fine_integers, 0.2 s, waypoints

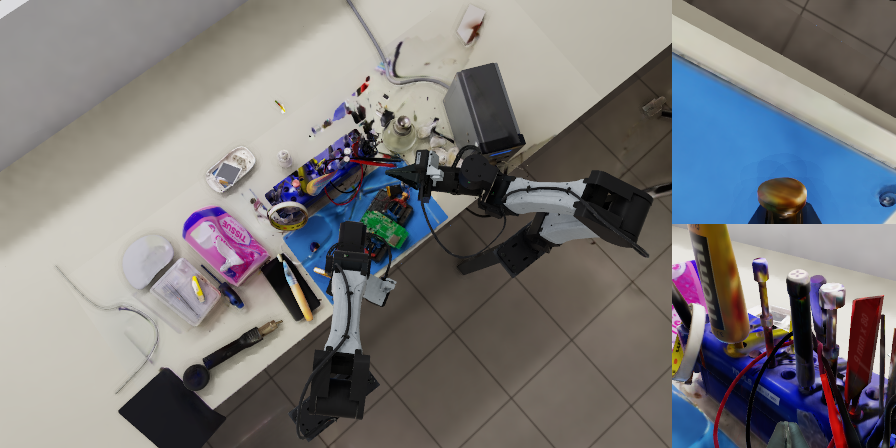R 318 -93 170, 72 69 -12, 69 -72 -1, 0. L 197 122 39, -4 4 -100, -51 86 5, 10. Camera 141 195 1373, 13 -10 -99, -61 -79 0
31800,-9347,16969,-18986,-7564,-16711,0,19749,12211,3905,8211,-30066,-782,963

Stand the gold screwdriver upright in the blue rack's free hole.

31797,-9337,16958,-18985,-7562,-16708,0,20302,11784,5340,8289,-30318,-250,444
